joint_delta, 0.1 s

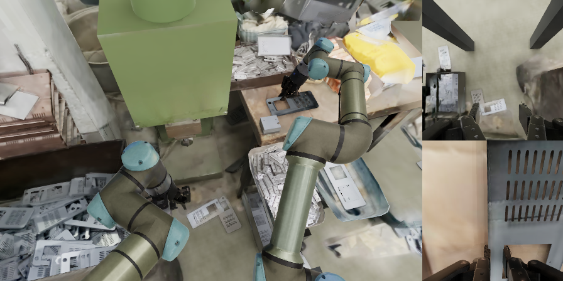R joints 59 -23 30 -86 -71 -122, 821 -548 362, 0 37 -93, -100 0 0, 18. L joints 43 -96 120 -116 -101 -46, 346 52 525, -12 -13 -98, 0 99 -14, 55. Camera 63 3 1358, 51 -13 -85, -24 -97 0

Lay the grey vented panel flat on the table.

R499500503498500499482
